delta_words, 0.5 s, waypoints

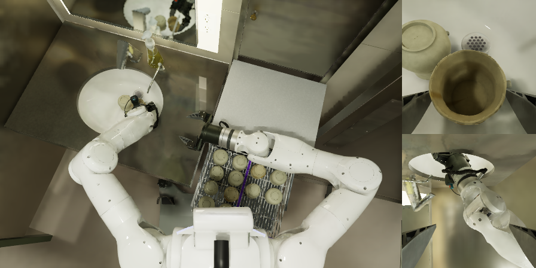R -68 977 347, -91 24 34, -35 -1 -94, 81. L -304 1223 531, -21 82 54, 92 -2 39, 85. Camera 1135, -1 95 31, 100 1 0

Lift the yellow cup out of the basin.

R right 0 tipaway 0 close 1 L left 1 down 4 away 3 tipaway 0 close 1
